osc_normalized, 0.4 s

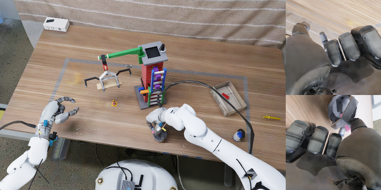R 410 -74 56, -28 -19 -94, -84 -43 34, 9, tips -44 -153 230, -43 -169 230, -20 -143 134, 1 -143 131, 21 -149 124. L 465 299 145, 49 -61 -62, 77 63 0, 29, tips -66 146 219, -65 183 219, -32 149 122, -11 151 120, 9 156 112. Camera 32 -62 1116, 47 6 -88, 12 -99 0

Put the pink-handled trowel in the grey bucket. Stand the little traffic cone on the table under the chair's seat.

[0.001, -0.002, -0.002, -0.001, 0.001, -0.009, 0.55, -0.016, 0.026, 0.012, -0.005, -0.017, 0.007, 0.000, 0.000, 0.000, 0.000, 0.000, 0.000, 0.000, 0.000, 0.000, 0.000, 0.002, 0.000, 0.000, 0.000, 0.000, 0.33, 0.000, 0.000, 0.000, 0.000, 0.000, 0.000, 0.000, 0.000, 0.000, 0.000, 0.000, 0.000, 0.000, 0.000, 0.000]
